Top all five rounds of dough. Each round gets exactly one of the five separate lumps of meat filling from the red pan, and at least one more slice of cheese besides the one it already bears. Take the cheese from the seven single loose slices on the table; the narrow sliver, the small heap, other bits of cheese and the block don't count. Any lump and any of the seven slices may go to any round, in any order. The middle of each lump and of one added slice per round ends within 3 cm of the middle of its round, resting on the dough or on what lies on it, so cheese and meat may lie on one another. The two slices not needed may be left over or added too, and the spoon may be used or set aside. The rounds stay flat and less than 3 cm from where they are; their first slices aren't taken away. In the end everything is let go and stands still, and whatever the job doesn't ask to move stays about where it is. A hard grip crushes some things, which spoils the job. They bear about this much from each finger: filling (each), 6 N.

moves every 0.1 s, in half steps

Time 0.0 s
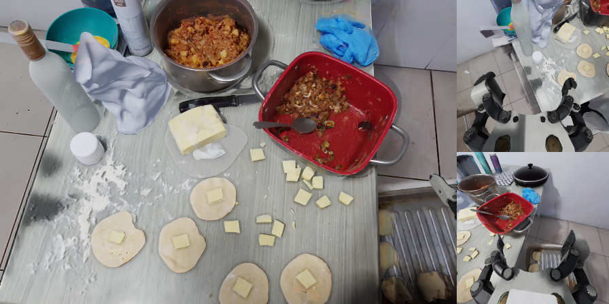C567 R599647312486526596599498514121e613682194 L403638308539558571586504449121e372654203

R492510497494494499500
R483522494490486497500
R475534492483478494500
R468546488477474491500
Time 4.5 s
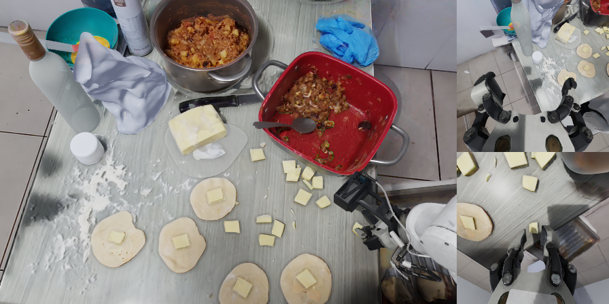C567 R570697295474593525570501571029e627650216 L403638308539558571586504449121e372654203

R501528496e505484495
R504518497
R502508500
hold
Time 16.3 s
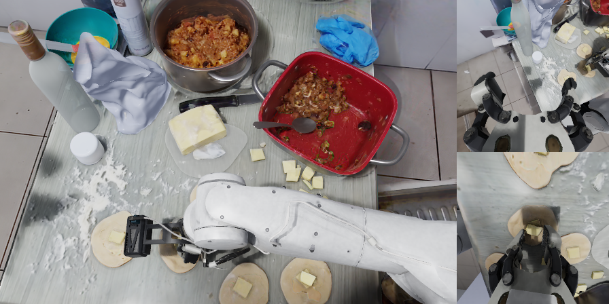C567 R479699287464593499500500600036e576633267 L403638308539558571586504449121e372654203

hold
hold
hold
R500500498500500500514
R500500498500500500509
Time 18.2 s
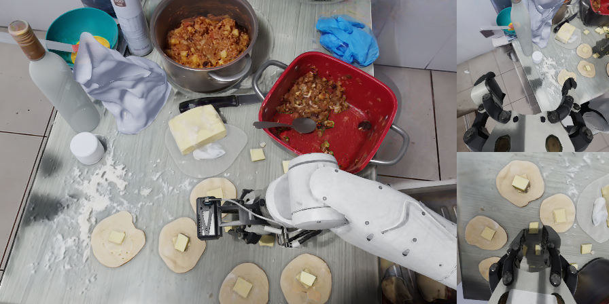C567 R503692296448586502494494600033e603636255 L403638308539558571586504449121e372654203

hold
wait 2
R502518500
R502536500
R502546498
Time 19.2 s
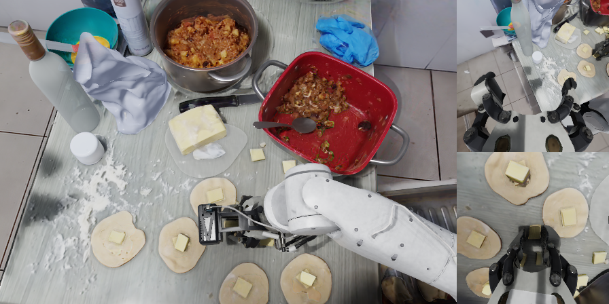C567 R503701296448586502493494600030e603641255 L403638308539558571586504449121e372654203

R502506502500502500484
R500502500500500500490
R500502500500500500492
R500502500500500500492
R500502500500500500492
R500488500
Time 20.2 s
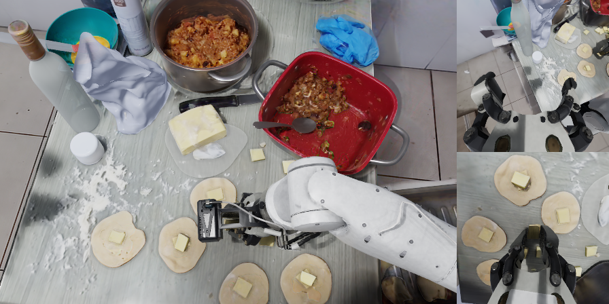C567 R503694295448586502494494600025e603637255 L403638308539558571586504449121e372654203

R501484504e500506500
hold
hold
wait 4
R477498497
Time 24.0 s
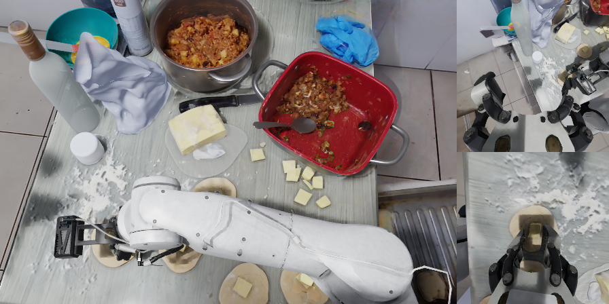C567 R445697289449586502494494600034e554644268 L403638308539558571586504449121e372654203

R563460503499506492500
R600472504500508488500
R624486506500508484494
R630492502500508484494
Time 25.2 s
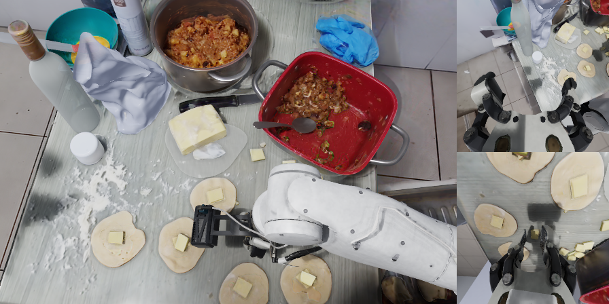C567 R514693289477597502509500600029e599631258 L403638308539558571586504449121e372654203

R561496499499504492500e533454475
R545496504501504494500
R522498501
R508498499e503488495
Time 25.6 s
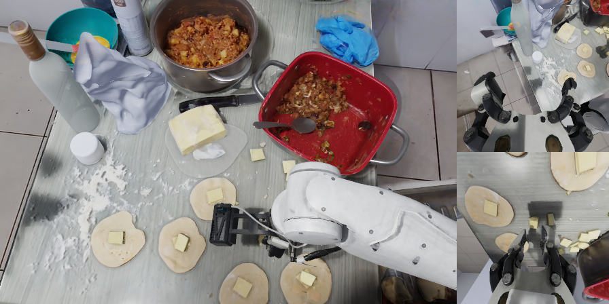C567 R522692289480598502511500599029e603626255 L403638308539558571586504449121e372654203

Re500488498
hold
hold
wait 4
R502518500
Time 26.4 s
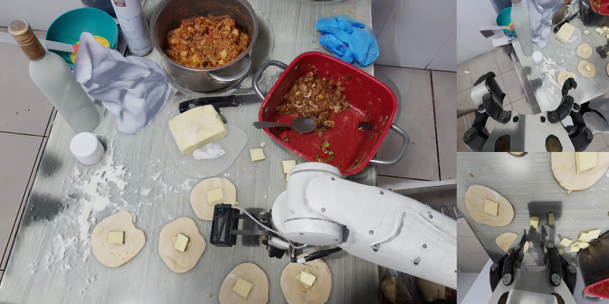C567 R522692289480598503511500599029e603625254 L403638308539558571586504449121e372654203

R502536502
R502546498
R502546498e494492503
R500536498e492482503
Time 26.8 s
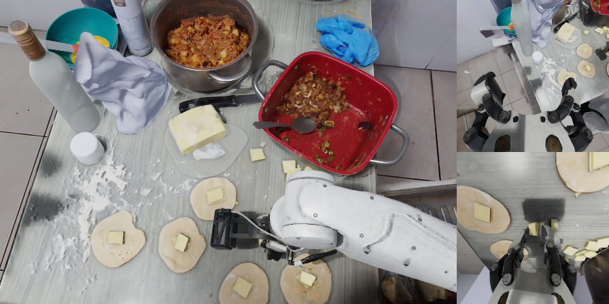C567 R522701289480598502511500599029e603626255 L403638308539558571586504449121e372654203

R504522501
R502510502500500498485
R502504502500500500485
R500502502500500500491
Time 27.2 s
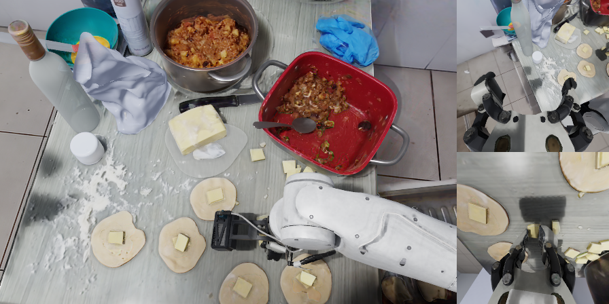C567 R522702289480598502511500599021e602625255 L403638308539558571586504449121e372654203

R500502502500500500494
R500502500500500500494
R500502500500502500494
R500488500500502500504
R500474500
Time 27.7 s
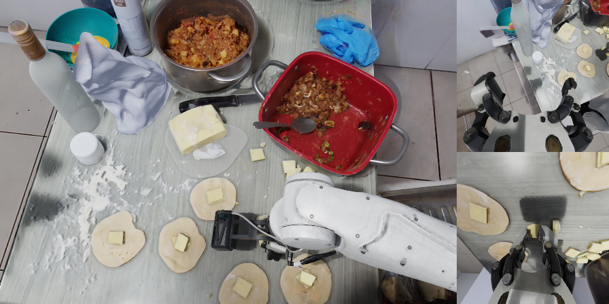C567 R522701289481598502511501599021e602624255 L403638308539558571586504449121e372654203

R500454502
R500442502e497452492
R499460504e495460495
R501484506
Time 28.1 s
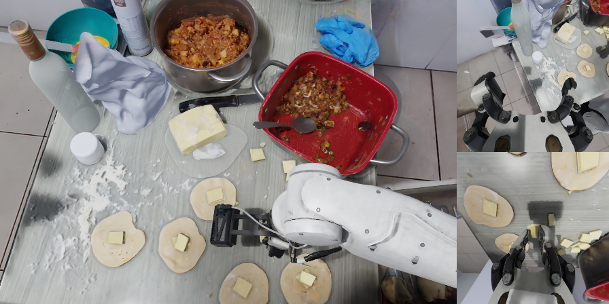C567 R522693289480598502511500599021e602618254 L403638308539558571586504449121e372654203

hold
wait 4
R489500477
R477500453
R461498423
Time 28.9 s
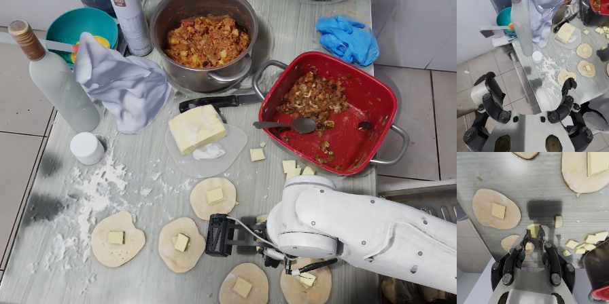C567 R519693283481598502512500599021e601618254 L403638308539558571586504449121e372654203

R450498406
R455512412e473482512
R463524426e472490516
R482532458
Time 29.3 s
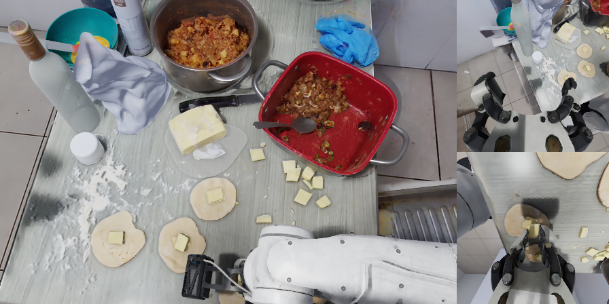C567 R510696268480598503512500599021e597615256 L403638308539558571586504449121e372654203

R493536479
R499524492
R499510494
hold
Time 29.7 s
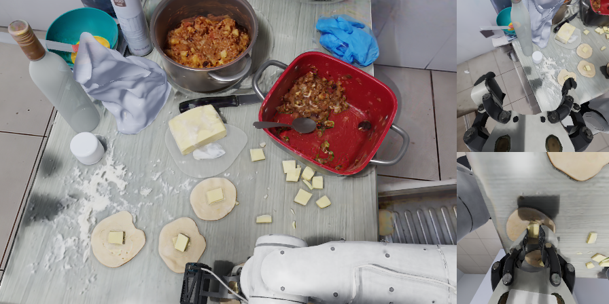C567 R510700266481598502511500599021e596617257 L403638308539558571586504449121e372654203

hold
hold
R500500500500500500514
R500500500500500500513
R500500500500500500510
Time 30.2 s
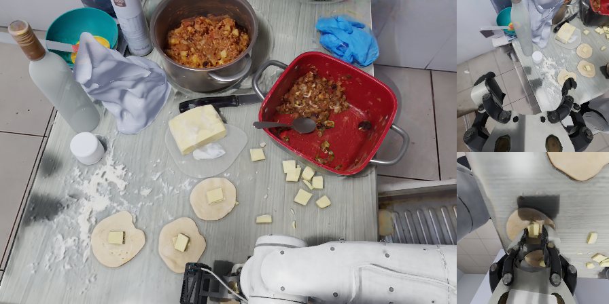C567 R510700266481598502511500599032e596617257 L403638308539558571586504449121e372654203

hold
hold
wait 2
R507480505500504502500
R514460510500510502500
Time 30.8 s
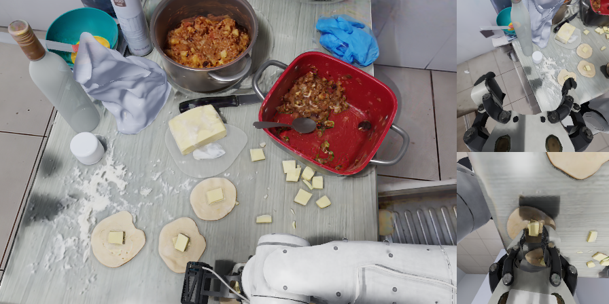C567 R511698266480598502513501599033e599617255 L403638308539558571586504449121e372654203

R544458540505526509500
R570468563508540515500
R592484576510548517500
R596494579510550517500
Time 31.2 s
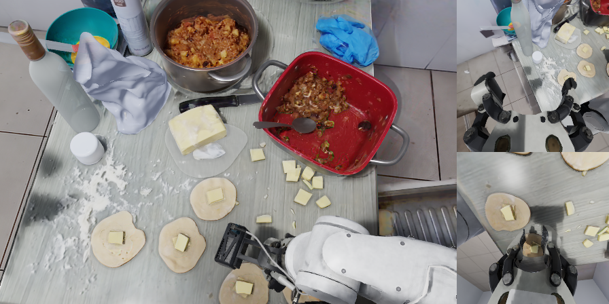C567 R525692279473595515540498592033e613619243 L403638308539558571586504449121e372654203

R600498579510552517500
R600496581514552516500
R596496575514550514500e547542431
R589498570512546512500e534540443
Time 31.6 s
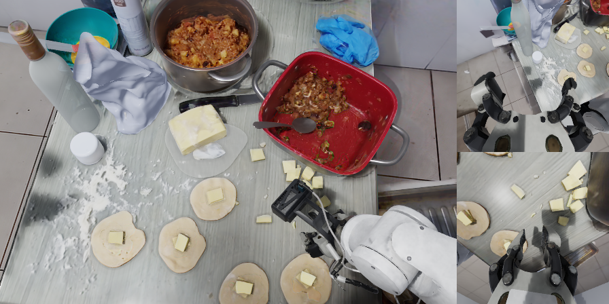C567 R544692295471590534570495571033e624625229 L403638308539558571586504449121e372654203

R573500556511538508500
R563500547511532506500
R543500534507522505500
R534502525505516503500
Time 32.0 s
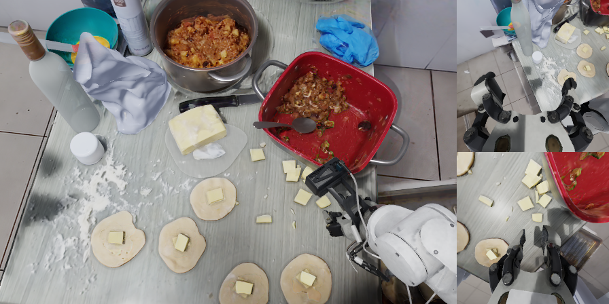C567 R555691304475586545583494556033e627628223 L403638308539558571586504449121e372654203

R516500512502508502500
R508502503
hold
hold
R496516513
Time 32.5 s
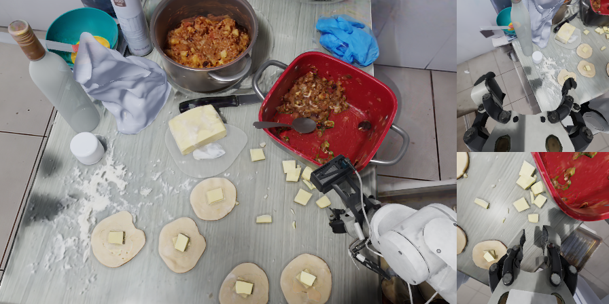C567 R556692305476585547584494554033e627629223 L403638308539558571586504449121e372654203

R487532524
R485544524
R487546520
R492538513
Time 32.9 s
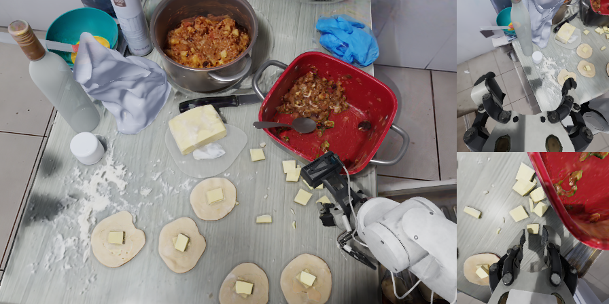C567 R554699310476585547584494553033e625630228 L403638308539558571586504449121e372654203

R495528507
R499514504500500500486
R500504502500500500486
R500500502500500500490
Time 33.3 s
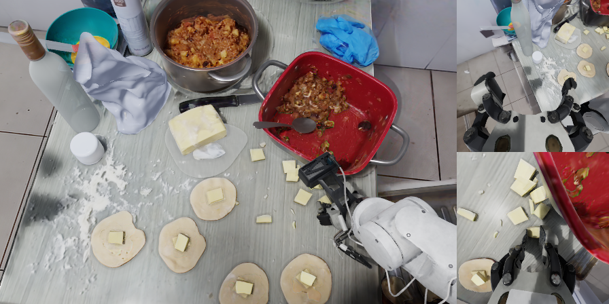C567 R553702311476585547584494553023e624631229 L403638308539558571586504449121e372654203

hold
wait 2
R501486496500500500506
R505472491
R506452489
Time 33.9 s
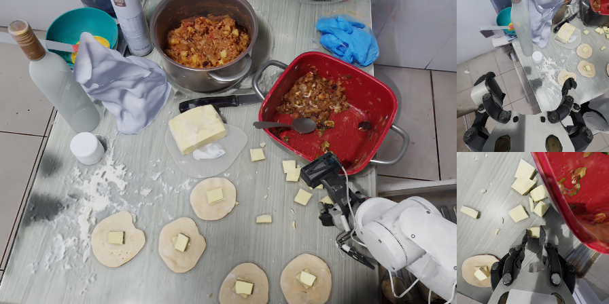C567 R554699309476586546584495553023e625630228 L403638308539558571586504449121e372654203

R508440487
R505458493
R502482500e503508493
Re502510498
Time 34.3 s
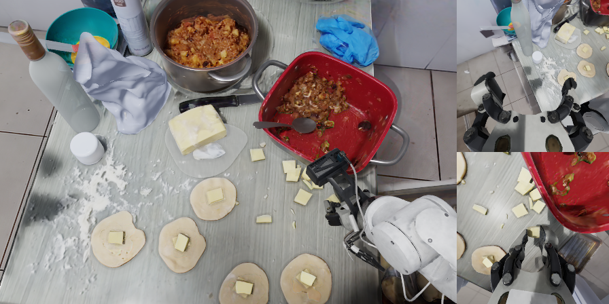C567 R555692308476585547584494553023e626629226 L403638308539558571586504449121e372654203

hold
hold
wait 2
R478500501
R454500505
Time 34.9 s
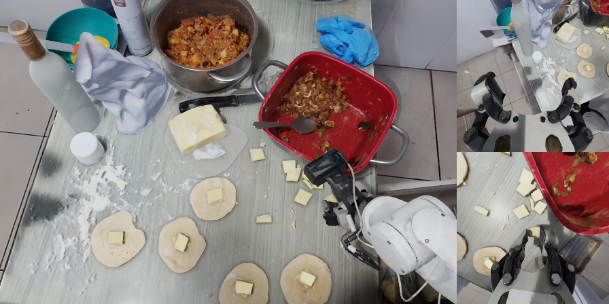C567 R552692308477585547585494553023e624629228 L403638308539558571586504449121e372654203

R418500506
R396500509
R378500509
R372500510e423514594
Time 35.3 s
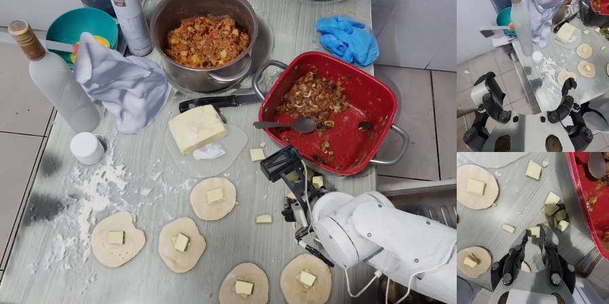C567 R532692310477585547585494553023e614628244 L403638308539558571586504449121e372654203

R370500511e414520589
R370502509
R378502509
R386502508
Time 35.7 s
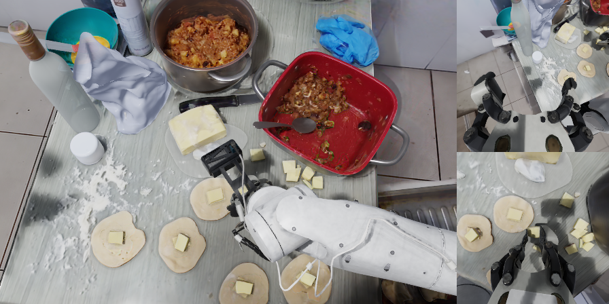C567 R507692312476585547584494553023e596631259 L403638308539558571586504449121e372654203

R412516507
R430530504e438530529
R462536503e466534515
R482536499
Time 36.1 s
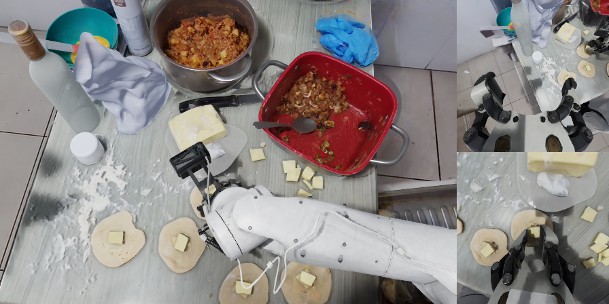C567 R495697313476585547584494554023e585635265 L403638308539558571586504449121e372654203

R496520501
R500510500
hold
hold
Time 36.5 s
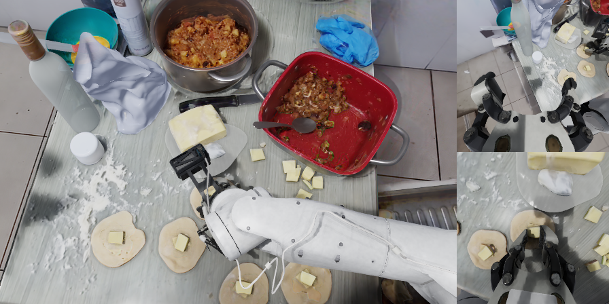C567 R495699313476585546584494554023e585636265 L403638308539558571586504449121e372654203

R500500502500500500514
R500500502500500500512
R500500500500500500508
hold
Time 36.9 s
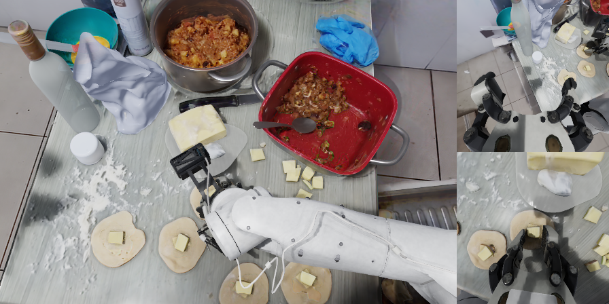C567 R495699313476585546584494554034e585635265 L403638308539558571586504449121e372654203

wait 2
R502476502500502500500
R505450503498506500500
R526418527498518502500
R547402546498528502500
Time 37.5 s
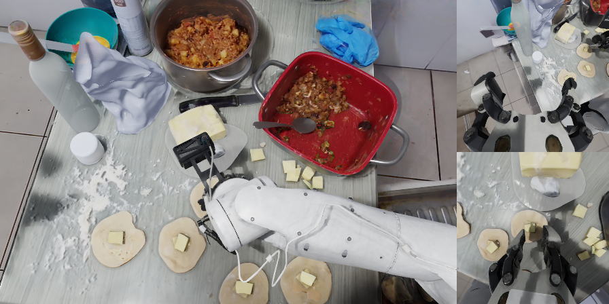C567 R498689316480587546588496546034e586630264 L403638308539558571586504449121e372654203

R572406568500536502495
R582414577500536502495
R595432583498538502500
R597440585498538502500
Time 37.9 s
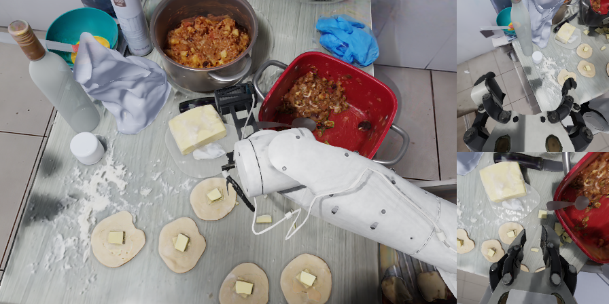C567 R515674331491587548597498523030e588622262 L403638308539558571586504449121e372654203

R604464588496538503500
R604482590497536505500
R606510588497538505500
R605526586497538505500
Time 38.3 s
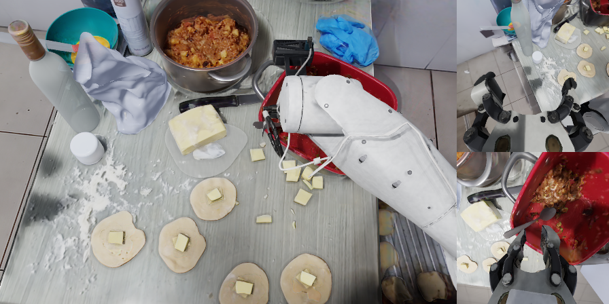C567 R536672349501588548600501496030e588622262 L403638308539558571586504449121e372654203

R596544579496534503500
R587550574498534502500
R571548558498524502500
R559542548498516502500
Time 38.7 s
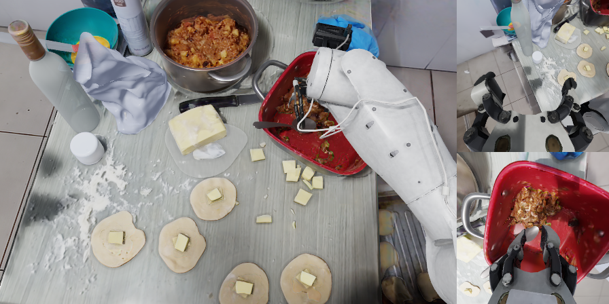C567 R553681363509589546597502477030e583627265 L403638308539558571586504449121e372654203

R543530534498508502500
R530522524
R514510512
R503504504
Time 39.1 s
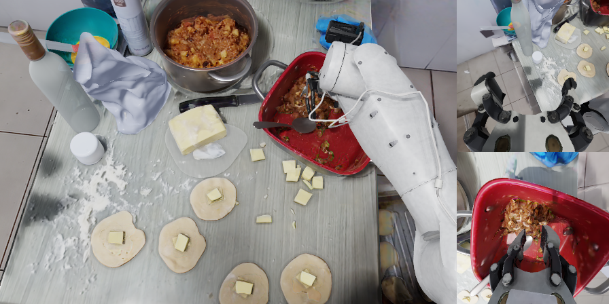C567 R558684367509589545597503475030e580629266 L403638308539558571586504449121e372654203

hold
hold
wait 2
R500520500
R500540498
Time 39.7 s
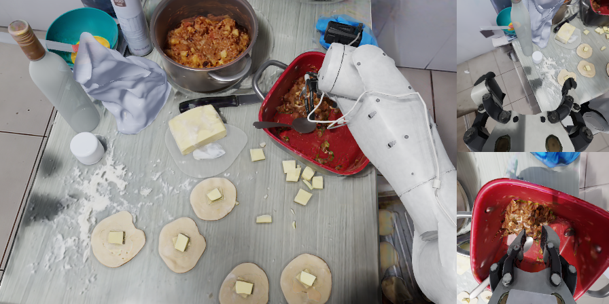C567 R558686367509589545597503475030e580630266 L403638308539558571586504449121e372654203

R499552494
R501550494
R501538496
R502528498
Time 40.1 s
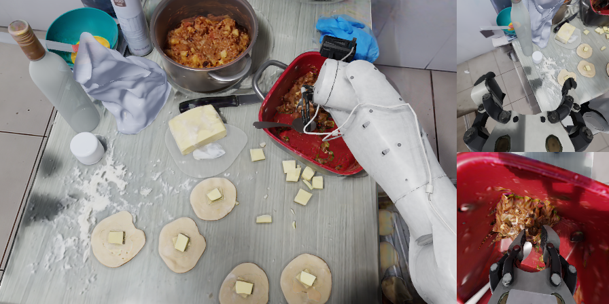C567 R558695366509589545597503475030e581634266 L403638308539558571586504449121e372654203

R500512500500500500495
R500504500500500500495
R500500500500500500495
R500500500500500500495
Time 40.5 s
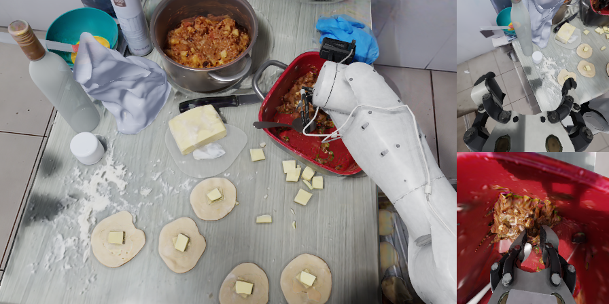C567 R558696366509589545597503475024e581635266 L403638308539558571586504449121e372654203

R500500500500500500495
R500500500500500500495
R500500500500500500495
R500500500500500500495
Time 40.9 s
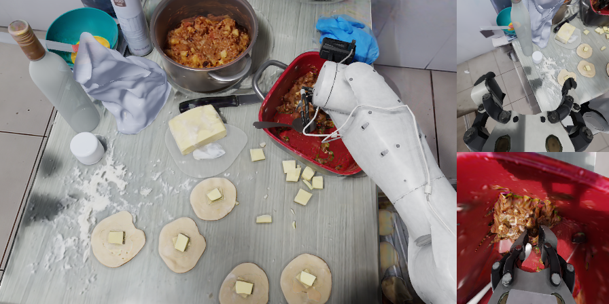C567 R558696366509589545597503475019e581635266 L403638308539558571586504449121e372654203

hold
hold
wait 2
R500488498
R499474494
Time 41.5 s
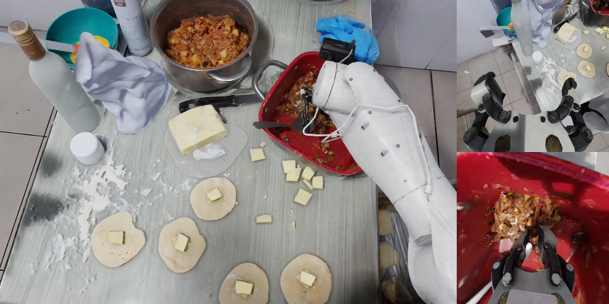C567 R557695366509589545597503475018e581634266 L403638308539558571586504449121e372654203

R499450492
R501434490
R501454494
R502482500
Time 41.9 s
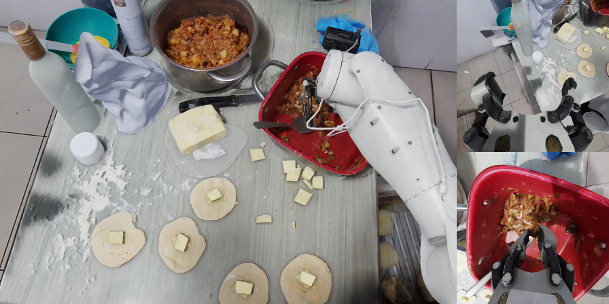C567 R557686364509589545597503475018e583630265 L403638308539558571586504449121e372654203

hold
hold
R482482486
R462466473
R434442461500484500500
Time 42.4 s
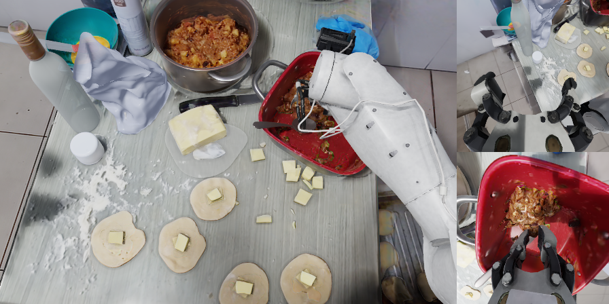C567 R551682360508589544597503476018e584627265 L403638308539558571586504449121e372654203

R422430451500470498500
R411428442500466498500
R404436439500464500500
R398458434500462500500
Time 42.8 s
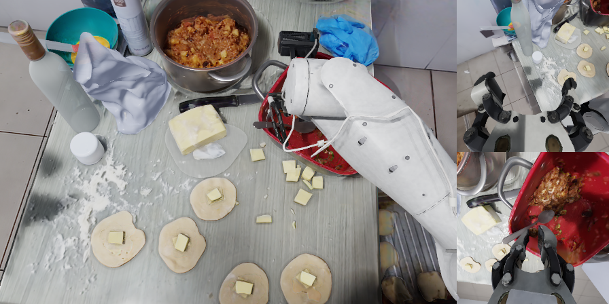C567 R533670349498590544600502500018e585621263 L403638308539558571586504449121e372654203

R395472432500464500500
R391492429498464498500
R389504429498464498500e476482503
R390516427498462498500e475488506
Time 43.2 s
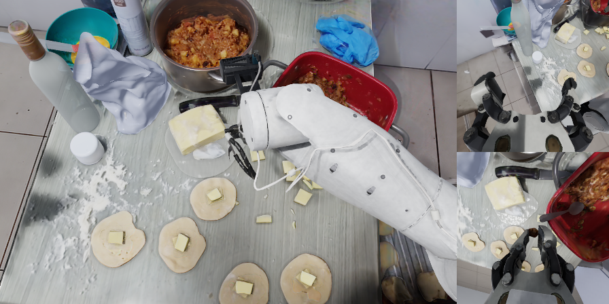C567 R511669334487590541597502525018e582618264 L403638308539558571586504449121e372654203

R395520430502462498500
R395526428500464498500
R392530427498464498500
R390530427498462498500
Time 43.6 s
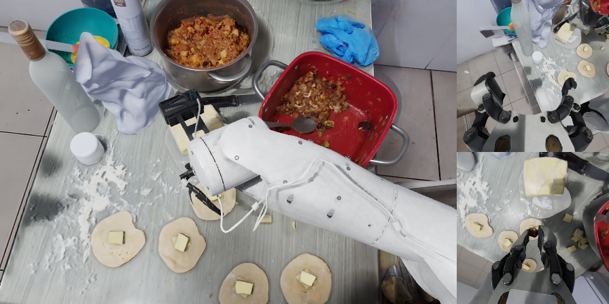C567 R489674320479591536587501549018e574619266 L403638308539558571586504449121e372654203

R392532427498462500500
R392532427498464500500
R394532426498464498500e430508506
R393530429498464498500
